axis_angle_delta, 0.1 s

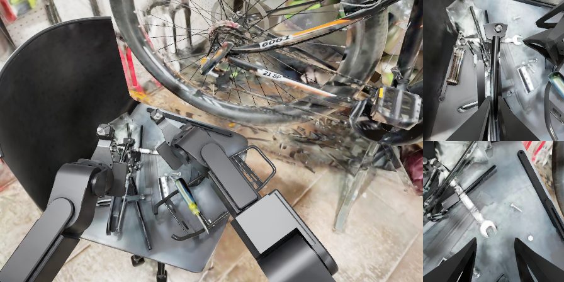R 623 67 66, 49 30 -82, 66 -75 12, 46. L 518 186 131, 50 -20 -84, -24 -97 9, 9. Camera 156 42 826, 53 -9 -84, -8 -100 5

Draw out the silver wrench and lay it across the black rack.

right position: 0.3 1.0 -0.3; rotation: -0.40 0.67 0.63 0.9; gripper: 4.6
left position: -0.1 -0.1 0.0; rotation: -0.46 -0.30 0.83 0.2; gripper: 0.0
